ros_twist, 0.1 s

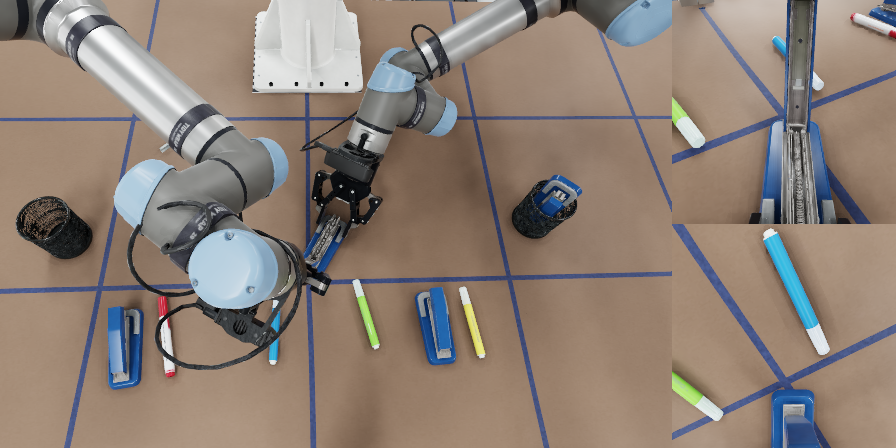R 614 -28 129, -33 19 -93, -50 -87 0, 50. L 491 41 16, 61 -35 -71, -51 -86 0, 57. Camera 852 -10 807, -42 6 -91, 5 100 5

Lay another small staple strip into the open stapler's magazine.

right_twist: {linear: {x: -0.057, y: -0.079, z: -0.026}, angular: {x: -0.01, y: -0.02, z: -0.27}}
right_gripper: {position: 0.050}
left_twist: {linear: {x: 0.000, y: 0.000, z: 0.000}, angular: {x: 0.00, y: 0.00, z: 0.00}}
left_gripper: {position: 0.017}
